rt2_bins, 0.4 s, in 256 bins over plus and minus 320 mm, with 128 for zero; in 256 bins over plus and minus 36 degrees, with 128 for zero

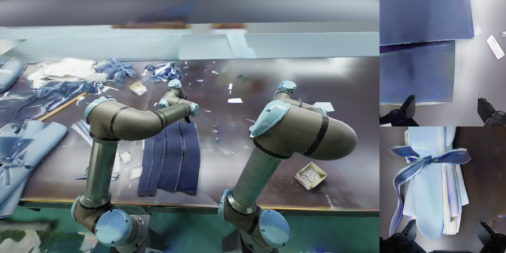R 588 -478 127, 3 1 -100, -96 27 -2, 88. L 705 28 73, 3 -26 -97, 99 12 0, 88. Camera -93 1 915, 65 2 -76, 1 -100 -2

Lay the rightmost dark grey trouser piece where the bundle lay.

0 111 192 127 135 120 126 0 128 128 128 128 128 128 0
